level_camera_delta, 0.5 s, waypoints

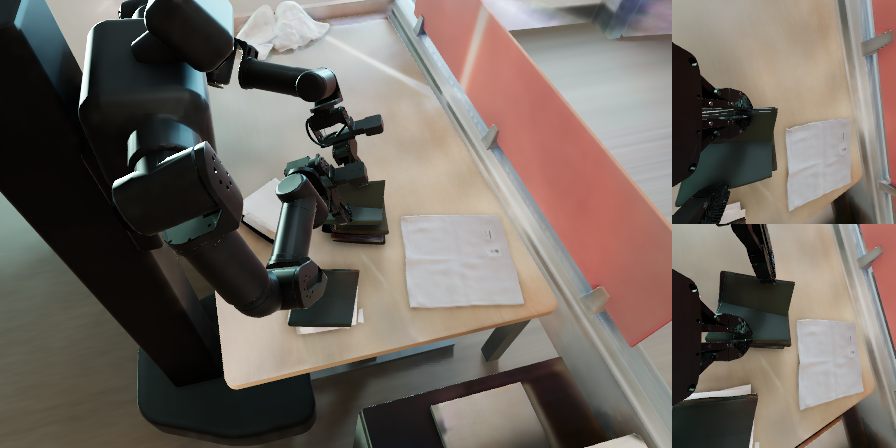R 35 1018 764, 42 90 10, 2 10 -99, 9. L 84 1022 906, 42 90 -8, -6 -6 -100, 10. Camera 1122, 0 81 59, 100 0 0

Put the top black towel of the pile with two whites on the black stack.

R498518497499500500521 L500516503500500500521
